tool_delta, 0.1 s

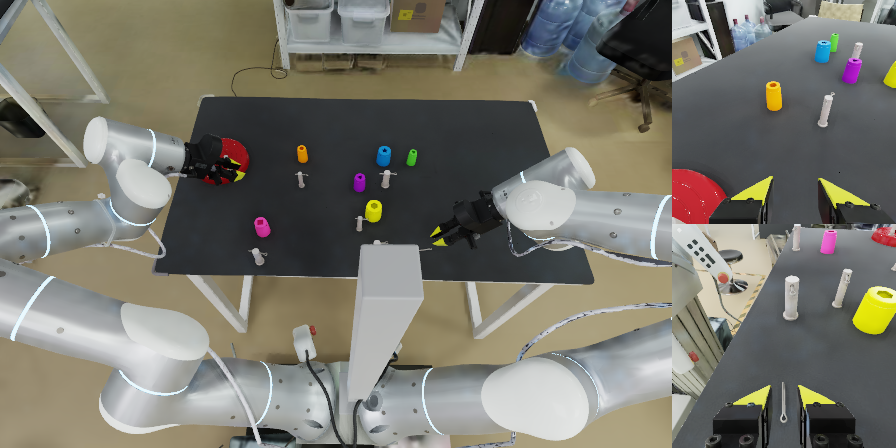R 263 913 479, -70 71 -10, -15 0 99, 18. L -290 862 674, 63 71 32, 46 -1 -89, 31. Camera 969, -1 87 50, 100 1 0

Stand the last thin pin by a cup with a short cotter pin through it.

R494500496500500500499 L488472485504500498499
